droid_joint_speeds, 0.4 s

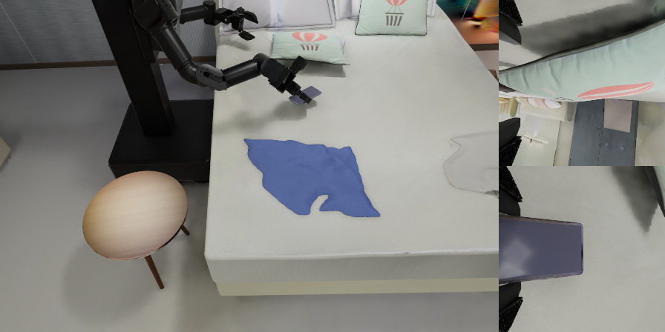R joints -38 -28 32 -79 -21 54 23, 616 -178 59, 52 37 -76, 59 -81 0, 76. L joints 16 21 37 -88 119 65 8, 403 346 136, 84 -50 -21, 23 -1 97, 82. Camera 400 -1508 1110, -3 65 -76, 100 0 -5

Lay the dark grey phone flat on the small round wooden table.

[0.64, -0.38, -0.58, -0.64, -0.29, 0.19, -0.27, 0.57, 0.00, 0.00, 0.00, 0.00, 0.00, 0.00, 0.00, 0.00]
